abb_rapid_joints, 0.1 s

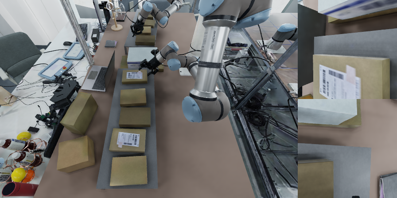R joints 40 -66 104 -76 90 -26, 580 -256 168, 50 -1 -87, 87 -2 50, 0. L joints -20 -101 -118 -102 -61 11, 451 260 158, 68 5 -73, -73 -6 -69, 88. Camera 376 1055 918, 2 -58 -81, -100 -3 0
T_ROB_R: MoveAbsJ [40.1,-66.5,103.7,-75.8,89.6,-26.4], vmax, fine, tool0;
T_ROB_R: g_MoveTo 0.2;
T_ROB_L: MoveAbsJ [-19.8,-101.1,-118.2,-102.0,-60.7,10.7], vmax, fine, tool0;
T_ROB_L: g_MoveTo 87.6;

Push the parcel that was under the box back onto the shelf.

T_ROB_R: MoveAbsJ [38.6,-66.7,100.2,-72.2,88.4,-25.5], vmax, fine, tool0;
T_ROB_R: g_MoveTo 0.3;
T_ROB_L: MoveAbsJ [-21.5,-99.5,-124.5,-97.7,-62.9,11.8], vmax, fine, tool0;
T_ROB_L: g_MoveTo 47.3;
